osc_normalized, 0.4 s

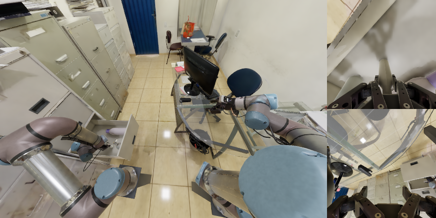R 516 -218 227, 38 67 -64, -87 50 0, 87. L 252 730 -261, 32 -27 -91, 64 76 0, 36. Camera 57 26 771, 58 12 -80, 13 -99 -5

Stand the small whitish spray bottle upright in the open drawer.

[0.000, 0.000, 0.000, 0.000, 0.000, 0.000, -1.00, 0.002, -0.002, 0.004, 0.000, 0.000, 0.000, -0.60]
